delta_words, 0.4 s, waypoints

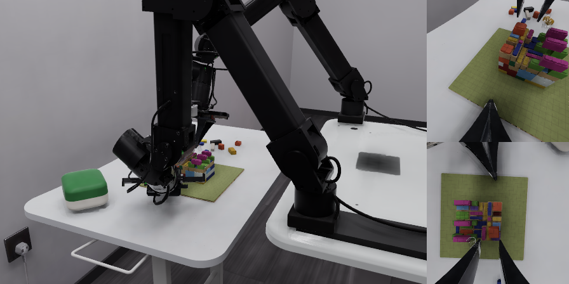R -56 330 912, -14 92 -36, -93 0 37, 26. L -105 394 795, -1 57 83, 100 -1 2, 0. Camera 409, 0 34 94, 100 0 0

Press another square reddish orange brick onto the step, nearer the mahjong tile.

R right 68 down 37 away 135 tipaway 15 cw 18 tipright 9 close 1 L right 0 tipaway 0
